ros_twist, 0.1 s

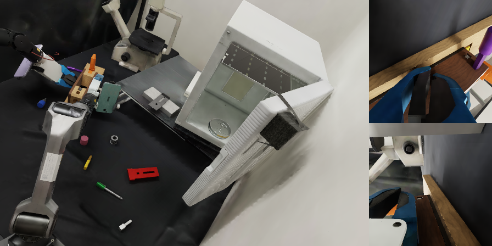R 617 97 80, 86 44 -25, -24 -8 -97, 0. L 522 150 50, 64 -22 -73, 75 36 55, 0. Camera -174 -509 867, 74 13 -66, 47 -80 37

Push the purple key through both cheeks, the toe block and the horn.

right_twist: {linear: {x: 0.000, y: 0.000, z: 0.000}, angular: {x: 0.00, y: 0.00, z: 0.00}}
right_gripper: {position: 0.000}
left_twist: {linear: {x: -0.020, y: 0.066, z: 0.008}, angular: {x: -0.03, y: 0.03, z: 0.10}}
left_gripper: {position: 0.000}
